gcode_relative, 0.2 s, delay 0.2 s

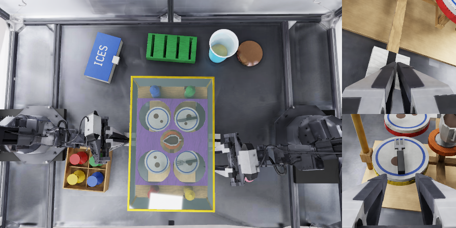R -79 -111 132, -12 92 -38, 99 12 -1, 31. L -21 150 64, -6 -85 -53, -92 -16 35, 0. Camera -2 -7 865, 9 1 -100, 0 -100 -1

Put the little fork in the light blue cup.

T1 G91 G1 X-0.7 Y9.6 Z-4.7 A0.0 B0.0 C0.0 S29.7
